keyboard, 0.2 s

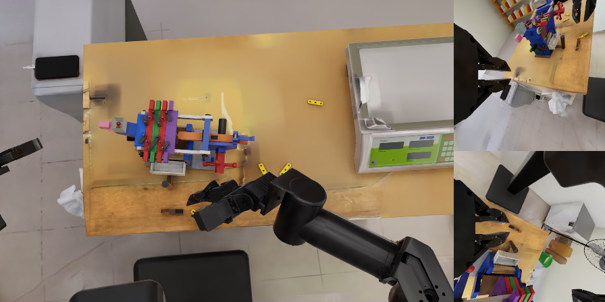R -84 1020 69, -62 78 -7, -40 -23 89, 25. L -454 893 204, 28 82 51, -90 41 -17, 20. Camera 1113, 0 98 21, 100 0 0

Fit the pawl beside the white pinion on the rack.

R> a5 f6 s2 k3 e4 j6
